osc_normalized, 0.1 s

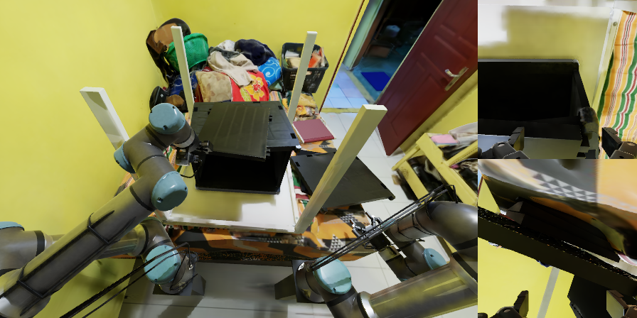R 299 -594 54, 92 38 -3, -37 88 -29, 88. L 376 223 422, 46 -1 -89, 1 100 -1, 87. Camera -117 41 974, 64 1 -77, 5 -100 2

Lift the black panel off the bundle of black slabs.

[0.029, -0.003, -0.017, -0.103, -0.023, -0.022, -1.00, 0.000, 0.000, 0.000, 0.000, 0.000, 0.000, -0.99]
